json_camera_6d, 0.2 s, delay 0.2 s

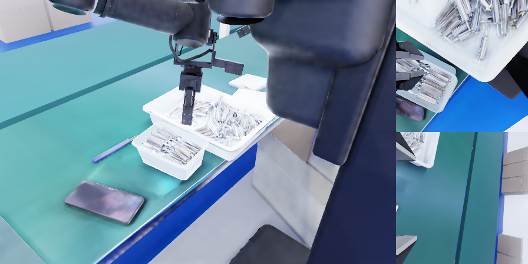R 145 -344 1087, -74 26 61, 43 -52 74, 107. L -28 -37 845, -11 95 29, -6 28 -96, 20. Camera 571, 0 -81 -58
{"right": {"position": [0.145, -0.344, 1.087], "rotation": [-0.512, -0.815, -0.272, 0.430, -0.516, 0.741], "gripper": 0.107}, "left": {"position": [-0.028, -0.037, 0.845], "rotation": [0.992, 0.124, -0.021, -0.055, 0.280, -0.958], "gripper": 0.020}}

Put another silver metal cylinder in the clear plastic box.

{"right": {"position": [0.145, -0.344, 1.087], "rotation": [-0.512, -0.815, -0.272, 0.430, -0.516, 0.741], "gripper": 0.107}, "left": {"position": [-0.017, -0.059, 0.887], "rotation": [0.980, -0.064, 0.186, 0.196, 0.213, -0.957], "gripper": 0.019}}
